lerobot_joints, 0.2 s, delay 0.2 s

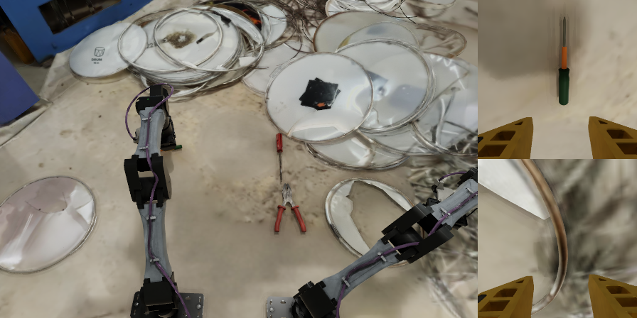R joints -58 151 148 -88 0 -43, 261 -609 70, 0 1 -100, -25 -97 -1, 42. L joints 8 146 142 -73 -2 -99, 535 270 93, 22 6 -97, 93 29 23, 40. Camera -116 -5 945, 56 1 -83, 3 -100 1
{"right_j1.pos": -58.2, "right_j2.pos": 150.6, "right_j3.pos": 147.8, "right_j4.pos": -87.9, "right_j5.pos": 0.0, "right_j6.pos": -43.4, "right_grip.pos": 45, "left_j1.pos": 7.8, "left_j2.pos": 145.8, "left_j3.pos": 142.4, "left_j4.pos": -73.5, "left_j5.pos": -1.8, "left_j6.pos": -99.0, "left_grip.pos": 43}

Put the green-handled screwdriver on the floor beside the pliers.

{"right_j1.pos": -58.2, "right_j2.pos": 150.6, "right_j3.pos": 147.8, "right_j4.pos": -87.9, "right_j5.pos": 0.0, "right_j6.pos": -43.4, "right_grip.pos": 45, "left_j1.pos": 7.6, "left_j2.pos": 147.4, "left_j3.pos": 141.0, "left_j4.pos": -69.1, "left_j5.pos": -0.5, "left_j6.pos": -100.6, "left_grip.pos": 43}
